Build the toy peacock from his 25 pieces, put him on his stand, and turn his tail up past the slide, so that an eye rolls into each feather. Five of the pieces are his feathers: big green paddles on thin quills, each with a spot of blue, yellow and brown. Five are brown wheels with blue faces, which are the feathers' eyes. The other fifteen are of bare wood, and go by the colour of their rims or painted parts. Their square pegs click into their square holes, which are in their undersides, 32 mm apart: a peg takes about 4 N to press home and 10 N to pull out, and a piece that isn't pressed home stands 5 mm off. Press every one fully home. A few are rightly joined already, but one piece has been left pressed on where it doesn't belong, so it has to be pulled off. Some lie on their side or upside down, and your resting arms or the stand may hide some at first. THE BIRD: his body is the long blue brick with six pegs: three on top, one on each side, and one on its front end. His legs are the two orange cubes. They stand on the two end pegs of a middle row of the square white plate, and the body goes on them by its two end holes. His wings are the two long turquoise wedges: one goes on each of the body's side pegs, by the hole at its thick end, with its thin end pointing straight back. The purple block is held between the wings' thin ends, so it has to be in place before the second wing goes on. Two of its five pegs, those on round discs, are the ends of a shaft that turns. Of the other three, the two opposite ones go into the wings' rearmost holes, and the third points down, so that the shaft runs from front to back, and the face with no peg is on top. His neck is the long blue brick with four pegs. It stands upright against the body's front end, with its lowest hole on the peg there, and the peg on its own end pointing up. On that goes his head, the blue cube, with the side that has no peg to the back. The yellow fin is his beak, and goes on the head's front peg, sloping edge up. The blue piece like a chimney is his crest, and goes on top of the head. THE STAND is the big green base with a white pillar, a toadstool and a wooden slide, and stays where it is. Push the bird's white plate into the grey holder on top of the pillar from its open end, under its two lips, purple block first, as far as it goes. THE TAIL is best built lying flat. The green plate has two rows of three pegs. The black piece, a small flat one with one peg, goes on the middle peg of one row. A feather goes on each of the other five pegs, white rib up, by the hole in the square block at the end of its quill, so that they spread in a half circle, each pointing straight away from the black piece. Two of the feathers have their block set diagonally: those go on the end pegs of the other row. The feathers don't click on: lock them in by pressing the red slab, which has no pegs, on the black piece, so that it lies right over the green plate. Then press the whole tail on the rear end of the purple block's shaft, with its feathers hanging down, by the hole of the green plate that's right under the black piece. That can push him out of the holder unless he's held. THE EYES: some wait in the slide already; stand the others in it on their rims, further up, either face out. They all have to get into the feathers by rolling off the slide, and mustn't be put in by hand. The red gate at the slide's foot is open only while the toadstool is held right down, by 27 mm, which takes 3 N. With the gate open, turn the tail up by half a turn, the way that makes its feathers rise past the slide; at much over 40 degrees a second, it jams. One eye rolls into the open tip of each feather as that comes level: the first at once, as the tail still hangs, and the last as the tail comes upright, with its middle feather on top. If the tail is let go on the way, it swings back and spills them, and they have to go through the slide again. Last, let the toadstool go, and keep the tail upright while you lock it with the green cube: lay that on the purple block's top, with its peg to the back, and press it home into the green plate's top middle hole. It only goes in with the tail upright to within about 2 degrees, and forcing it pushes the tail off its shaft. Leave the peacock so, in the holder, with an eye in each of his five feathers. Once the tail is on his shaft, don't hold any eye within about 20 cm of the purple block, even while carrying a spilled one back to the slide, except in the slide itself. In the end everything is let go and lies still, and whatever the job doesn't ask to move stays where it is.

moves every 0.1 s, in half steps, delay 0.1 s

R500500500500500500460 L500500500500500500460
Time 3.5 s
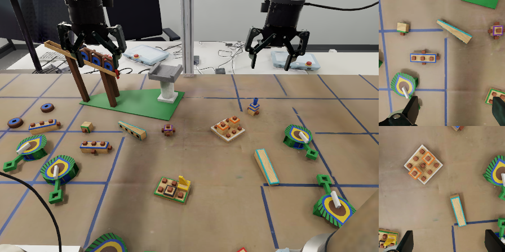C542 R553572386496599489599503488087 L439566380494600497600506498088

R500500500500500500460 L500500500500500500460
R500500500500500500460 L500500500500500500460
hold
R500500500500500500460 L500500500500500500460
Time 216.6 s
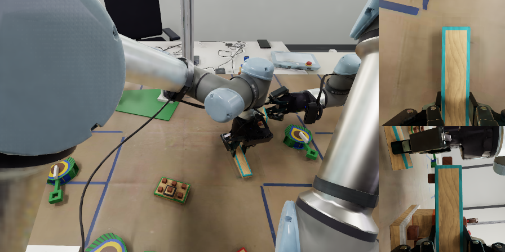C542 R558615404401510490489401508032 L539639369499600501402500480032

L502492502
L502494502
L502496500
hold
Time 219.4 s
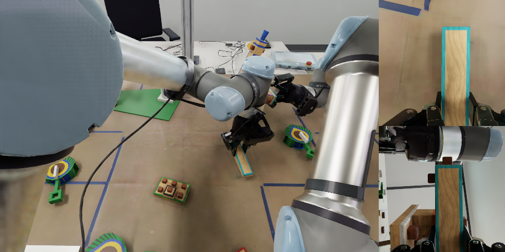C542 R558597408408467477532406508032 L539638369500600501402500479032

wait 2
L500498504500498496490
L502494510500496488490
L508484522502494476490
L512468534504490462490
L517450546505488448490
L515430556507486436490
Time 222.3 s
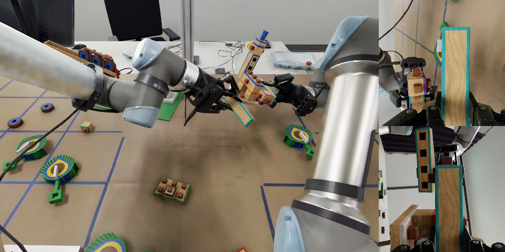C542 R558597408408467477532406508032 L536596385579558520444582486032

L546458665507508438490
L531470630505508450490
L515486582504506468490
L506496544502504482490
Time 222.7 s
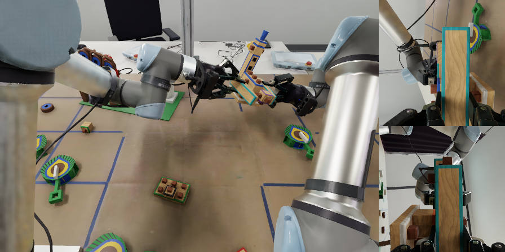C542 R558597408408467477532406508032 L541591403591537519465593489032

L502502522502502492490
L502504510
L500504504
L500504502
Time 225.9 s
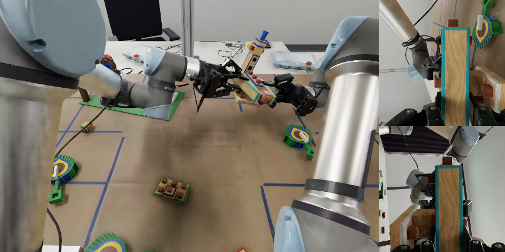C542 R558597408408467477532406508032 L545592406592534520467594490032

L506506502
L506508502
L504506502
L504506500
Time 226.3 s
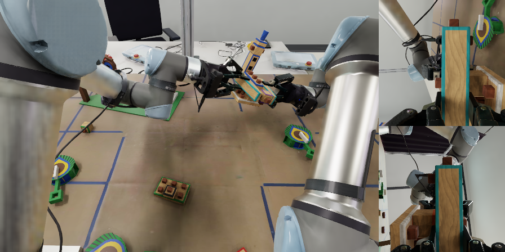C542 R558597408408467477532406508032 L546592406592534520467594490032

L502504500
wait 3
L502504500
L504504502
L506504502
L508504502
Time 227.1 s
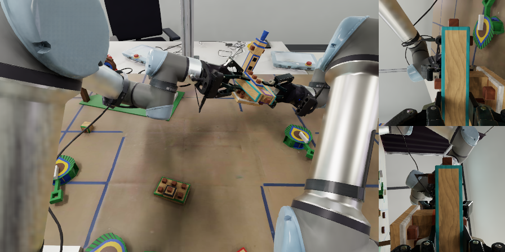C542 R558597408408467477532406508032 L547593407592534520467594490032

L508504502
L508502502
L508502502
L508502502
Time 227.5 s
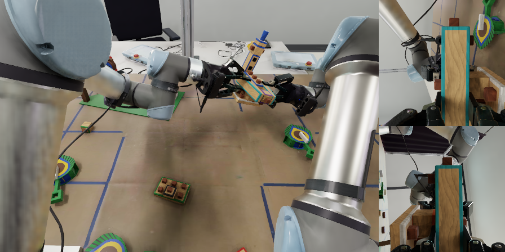C542 R558597408408467477532406508032 L547593407592534520467594490032

L506502500
L506502500
L508502500
L508502500
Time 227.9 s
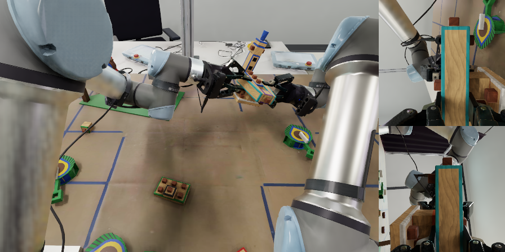C542 R558597408408467477532406508032 L548593407592534520467594490032

L510504500
L510504500
L508502498
L508502496
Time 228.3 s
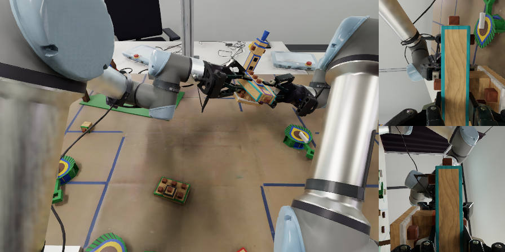C542 R558597408408467477532406508032 L548593408592534520467594490032

L508502496
L508502496
L508502496
L508502496
L506502496
L506502496
L506502496
L506502496
L506502496
L506502494
L506502494
L504502494
L502500494
L500500494
L500500494
L498498492
L496498492
L496498494
L496498496
L498498496
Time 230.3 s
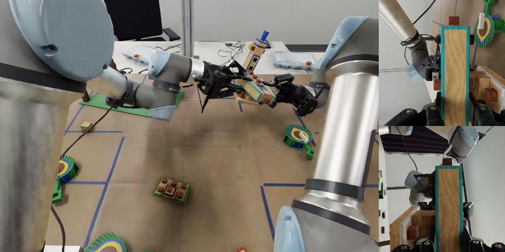C542 R558597408408467477532406508032 L548593407592534520467594490032

hold
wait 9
L500498498500502500514
L500500500500502500512
L500500500500502500512
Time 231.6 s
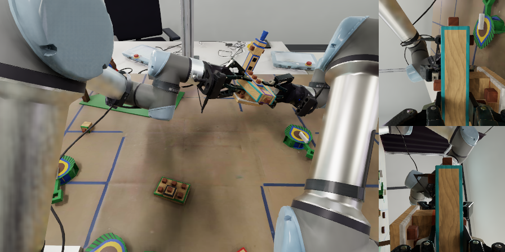C542 R558597408408467477532406508032 L548593407592534520467594490032

L500500500500502500512
L494498500500500500512
L490496498
L486494498
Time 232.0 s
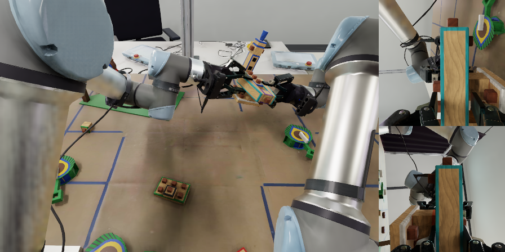C542 R558597408408467477532406508032 L548594407592534519467594490044

L484492496
L484490496
L486488496
L486490498
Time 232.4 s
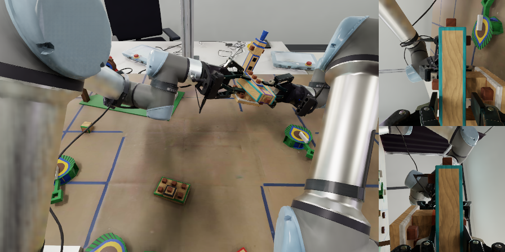C542 R558597408408467477532406508032 L546593407592534519467594490044

L488490498
L488490498
L488490498
L490492498
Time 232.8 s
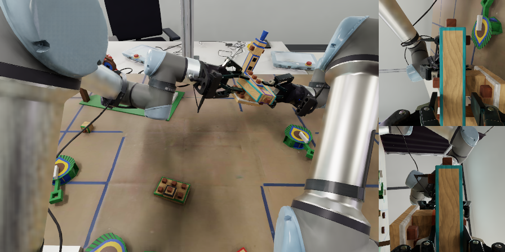C542 R558597408408467477532406508032 L545593406592534519467594490044

L490492498
L492492498
L492492498
L492492498
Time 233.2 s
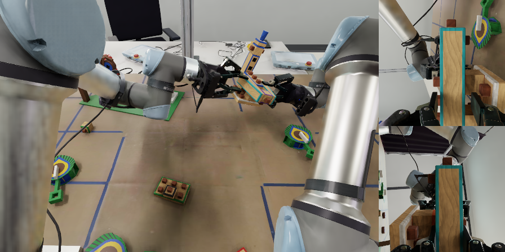C542 R558597408408467477532406508032 L544592406592534519467594490044

L490492498
L490492498
L490492498
L490492498
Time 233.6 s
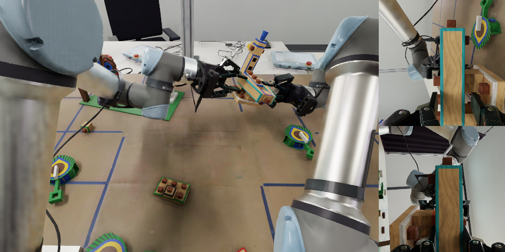C542 R558597408408467477532406508032 L543592406592534519467594490044

L492492498
L494494498
L496494498
L496494498
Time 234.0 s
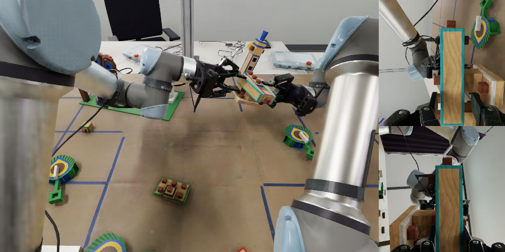C542 R558597408408467477532406508032 L542592406592534519467594490044

L498496500
L498496500
hold
hold
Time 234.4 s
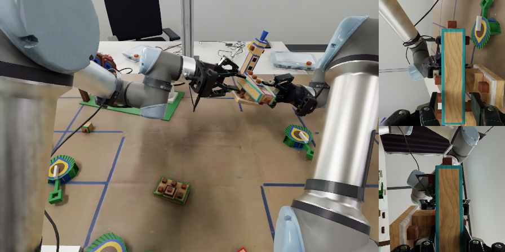C542 R558597408408467477532406508032 L542591406592534520467594490044

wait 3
R500500500500500496490
R502502504504500486490
R504502510508502470490
R508500522511508452490
R514494536515514440490
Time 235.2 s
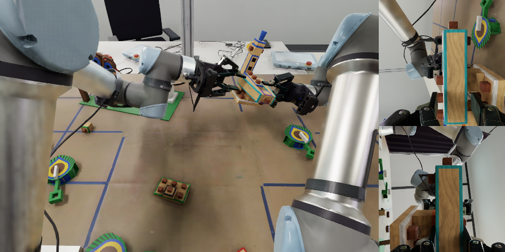C542 R558597409406475477524403506032 L542591406592534520467594490044

R525484552517522434490
R531472562517526436490
R535464564515528444490
R531464554514524458490
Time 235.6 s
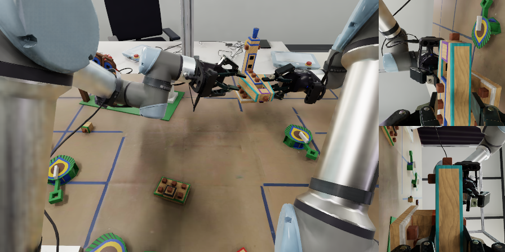C542 R561595415401503484498400499032 L542591406592534520467594490044

R520472538510518472490
R512480524506512484490
R506490512502506492490
R504494506
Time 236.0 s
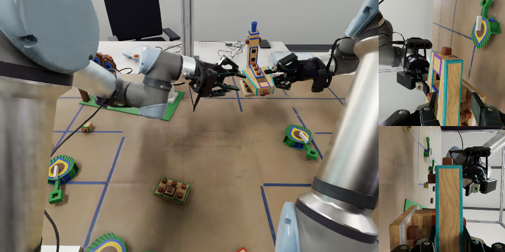C542 R563592419401514492486401496032 L542591406592534520467594490044

R502498504
hold
hold
hold
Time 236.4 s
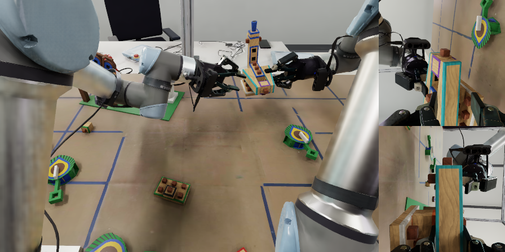C542 R563592420401515492485401496032 L542591406592534520467594490044

hold
L502500504500500502500
L510496516504496510500
L518492532510492524500
L527486546516488538500
L529474552523484552500
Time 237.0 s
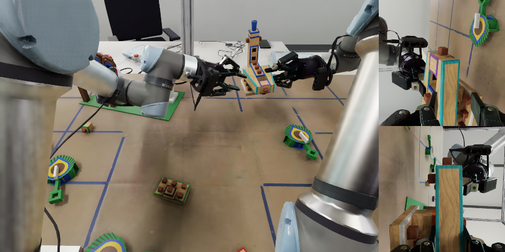C542 R563591420401515492485401496032 L544591408589539522462592491044

L523466550527484564500
L514458540529486570500
L502452528527490572500
L492450514525494564500
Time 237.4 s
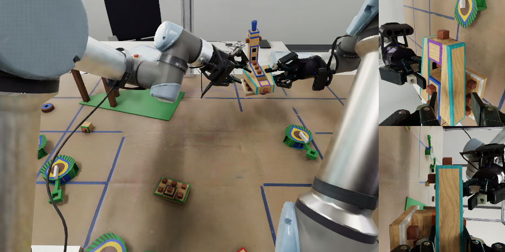C542 R563592420401515492485401496032 L547588414575558533439580497044

L488456506519496552500
L490468500512498534500
L492478500508498520500
L496486498504500510500
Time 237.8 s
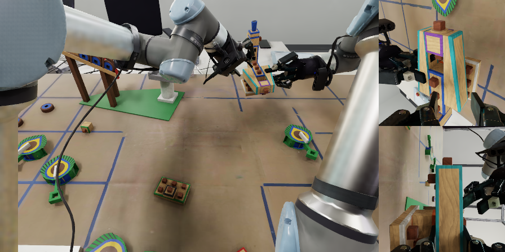C542 R563592420401515492485401496032 L545584415561569539425566501044

L498490500
L498492500
L500494500
L500494500
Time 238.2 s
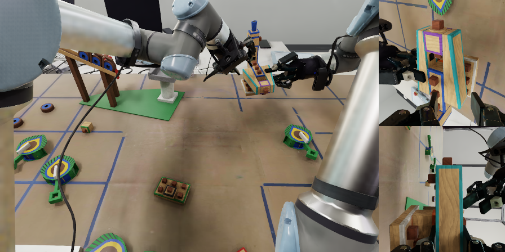C542 R563592420401515492485401496032 L545583415560570539423564502044

hold
hold
hold
hold
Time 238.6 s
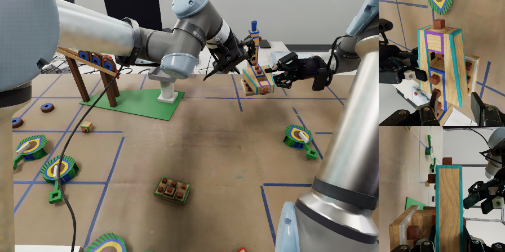C542 R563592420401515492485401496032 L545582415560570539423564502044

L504502504500498504500
L512506516500496512500
L524510530502492526500
L538514542502490542500
L547512547505488556500
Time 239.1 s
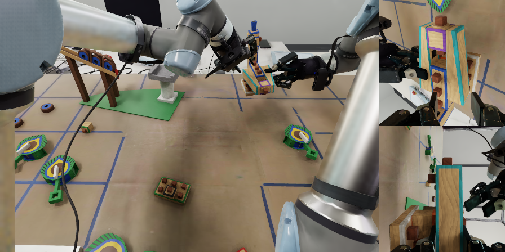C542 R563592420401515492485401496032 L548582418552575541418557500044

L550504543507486566500
L548494533509488570500
L544484522513490570500
L536478510513492562500
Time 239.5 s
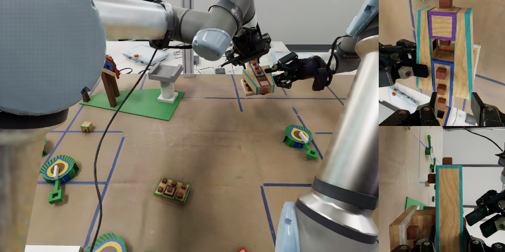C542 R563592420401515492485401496032 L554582423528584546405533497044

L526478502511494550500
L516486498506496532500
L508494498504498520500
L504500500502500510500
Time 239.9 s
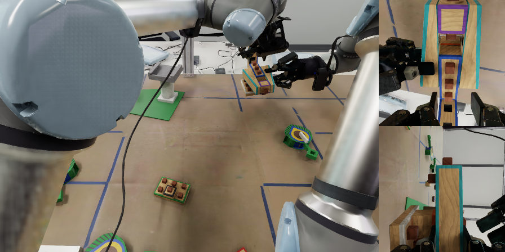C542 R563592420401515492485401496032 L556579423514586550402518496044

L502504500
L502506500
L500506500
L500506500
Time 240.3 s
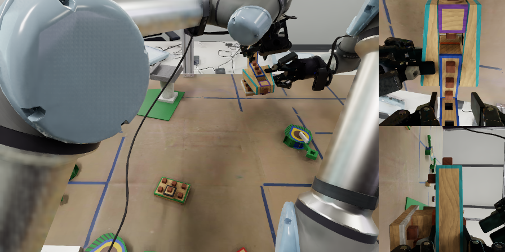C542 R563592420401515492485401496032 L556579423512586550401516497044

L500506500
L500504500
hold
hold
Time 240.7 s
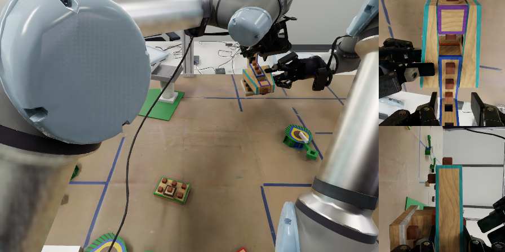C542 R563592420401515492485401496032 L556579423512586550401515497044

hold
hold
L504506504500500500487
L506510506500500500487
L508514508502502500487
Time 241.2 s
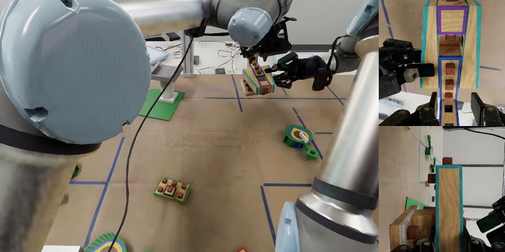C542 R563592420401515492485401496032 L557580423512586550401515497044

L508514510
L508514510502502500493
L508516510
L506516508
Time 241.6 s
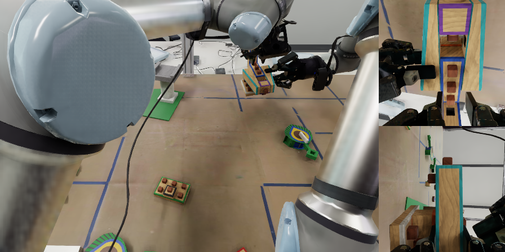C542 R563592420401515492485401496032 L557582424512586550401515498031

L506510508
L504508508
L502508508
L502508508
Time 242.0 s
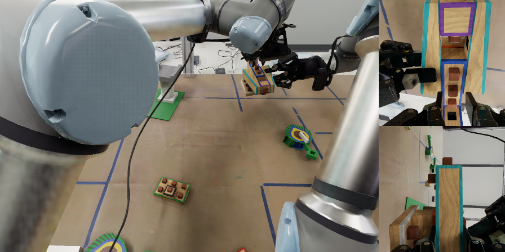C542 R563592420401515492485401496032 L558584425512586550401515498031

L502508508
L502506508
L502506506
L500506506
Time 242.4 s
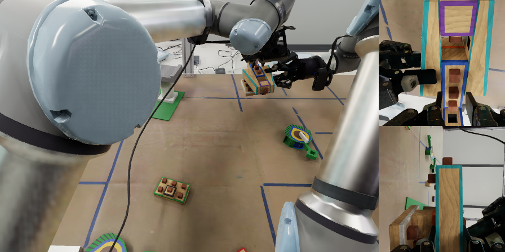C542 R563592420401515492485401496032 L558585425512586550401515498031

L500504506
L500504506
L500504506
L500504506
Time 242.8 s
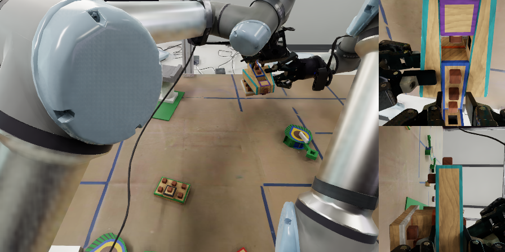C542 R563592420401515492485401496032 L558586426512586550401515498031

L500504506
L500504506
L502504506
L502504506
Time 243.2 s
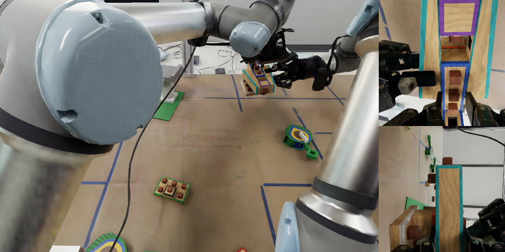C542 R563592420401515492485401496032 L559586426512586550401515498031

L502504506
L500502506500500500470
L500500504500500500470
L500500504502500500470
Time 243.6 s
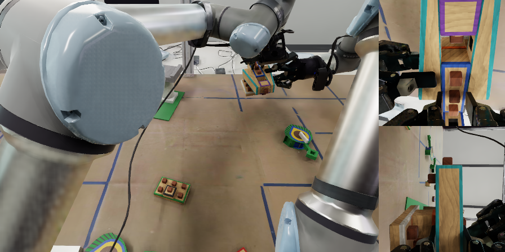C542 R563592420401515492485401496032 L559587427512586550401515498027

hold
L500498502502500500477
L500498502500500498487
L500498500500500498487
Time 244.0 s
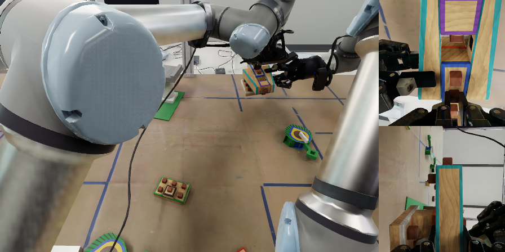C542 R563592420401515492485401496032 L559587427512585551401515498013

L500498500500500500487
hold
hold
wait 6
R500500500502500500514
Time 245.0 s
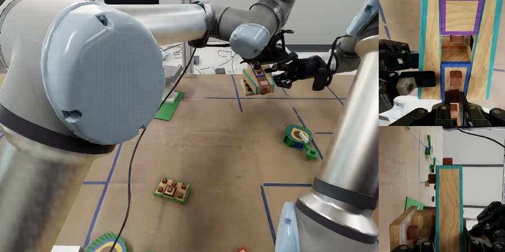C542 R563592420401515492485401496032 L559587427512585551401515498013

R500500500502500500512
R500500500502500500511
R500500500500500500511
R500500500500500500509
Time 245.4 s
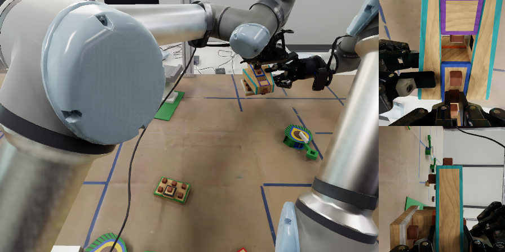C542 R563592420401515492485401495044 L559587427512585551401515498013

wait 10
R508500500
R516498500
R520498502
R526496504
R526498504
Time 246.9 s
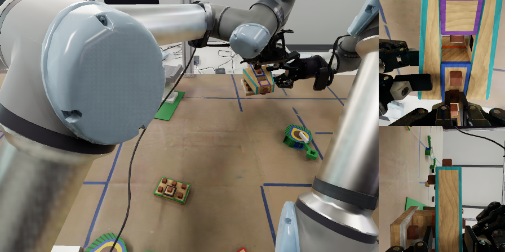C542 R565591420401515492485401496043 L559587427512585551401515498013

R526498504
R524498504
R522498502
R520498502
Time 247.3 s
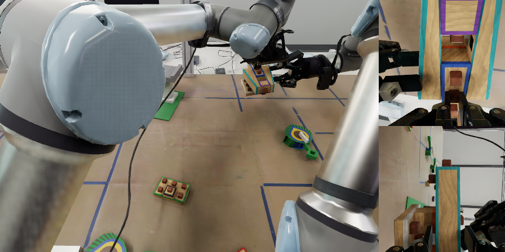C542 R568591420401515492485401496043 L559587427512585551401515498013

R518500502
R518500502
R516500504
R516500504
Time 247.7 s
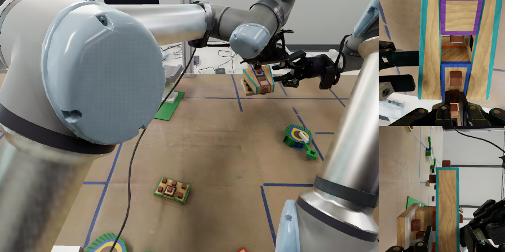C542 R569591420401515492485401496043 L559587427512585551401515498013

R514500502
R512500502
R512500502
R510500502
